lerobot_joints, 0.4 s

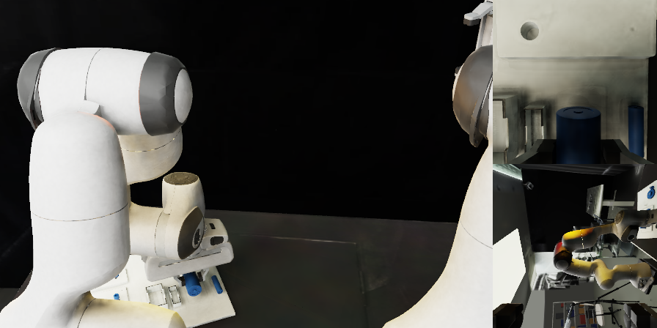R joints 7 6 -44 -95 67 32 17, 401 -310 615, -40 91 -10, 4 -10 -99, 78. L joints -3 17 -4 -154 0 169 15, 394 188 53, -2 -1 -100, 37 -93 1, 32. Camera -387 31 880, 84 3 -54, 4 -100 0
{"right_j1.pos": 7.1, "right_j2.pos": 5.6, "right_j3.pos": -44.0, "right_j4.pos": -95.1, "right_j5.pos": 67.2, "right_j6.pos": 32.4, "right_j7.pos": 17.4, "right_grip.pos": 100, "left_j1.pos": -3.4, "left_j2.pos": 16.5, "left_j3.pos": -4.3, "left_j4.pos": -153.8, "left_j5.pos": 0.4, "left_j6.pos": 169.3, "left_j7.pos": 15.2, "left_grip.pos": 42}

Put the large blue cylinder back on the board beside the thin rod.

{"right_j1.pos": 7.1, "right_j2.pos": 5.6, "right_j3.pos": -44.0, "right_j4.pos": -95.1, "right_j5.pos": 67.2, "right_j6.pos": 32.4, "right_j7.pos": 17.4, "right_grip.pos": 100, "left_j1.pos": -5.8, "left_j2.pos": 20.0, "left_j3.pos": -2.2, "left_j4.pos": -152.6, "left_j5.pos": 1.5, "left_j6.pos": 172.5, "left_j7.pos": 12.9, "left_grip.pos": 29}
